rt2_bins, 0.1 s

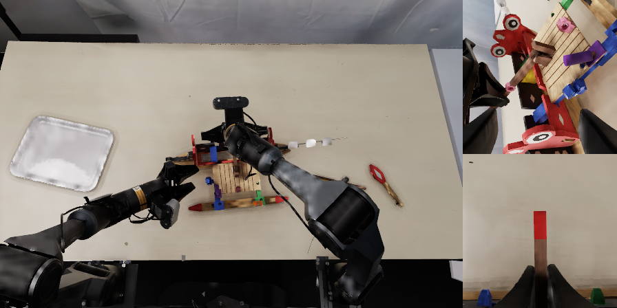R 380 -16 109, 51 6 -86, 11 -99 0, 9. L 238 86 123, 46 -79 -41, -43 21 -88, 60. Camera 7 2 933, 34 -2 -94, 0 -100 2

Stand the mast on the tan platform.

0 125 127 134 128 125 128 238 128 128 128 128 128 128 98
